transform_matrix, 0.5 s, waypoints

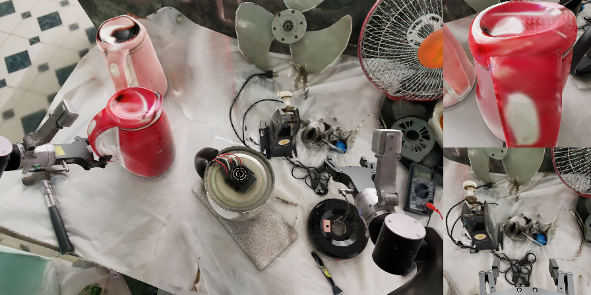R 463 -225 211, 80 13 -59, 15 -99 -2, 71. L 420 372 118, 48 -50 -72, -72 -70 0, 37. Camera 129 1 901, 42 8 -91, 18 -98 0
right matrix: 0.584 0.145 0.799 0.463 0.068 -0.989 0.130 -0.225 0.809 -0.022 -0.587 0.211; gripper: 0.071
left matrix: 0.505 -0.717 0.481 0.420 -0.515 -0.697 -0.499 0.372 0.693 0.004 -0.721 0.118; gripper: 0.037

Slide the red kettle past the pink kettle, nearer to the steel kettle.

left matrix: 0.596 -0.539 0.595 0.508 -0.380 -0.842 -0.383 0.276 0.708 0.002 -0.707 0.121; gripper: 0.000
